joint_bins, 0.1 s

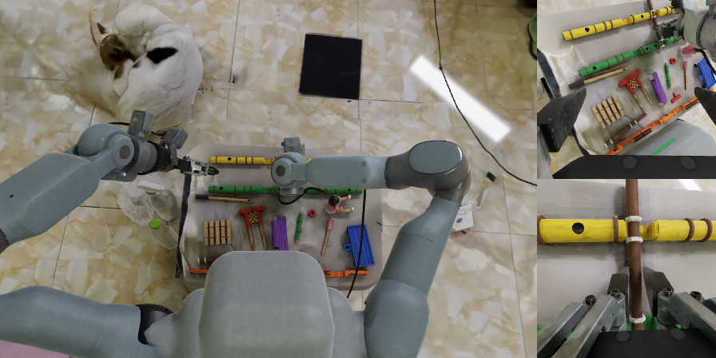R joints 29 64 -91 100 149 -4 67, 493 -117 15, 33 -18 -93, -3 -98 18, 16. L joints -101 -43 141 -118 -144 40 7, 405 153 278, 18 -50 -85, -35 -84 42, 101. Camera -4 -2 1285, 35 -1 -94, -1 -100 0

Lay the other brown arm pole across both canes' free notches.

131 127 130 131 131 128 131 39 128 128 128 128 128 128 128 255
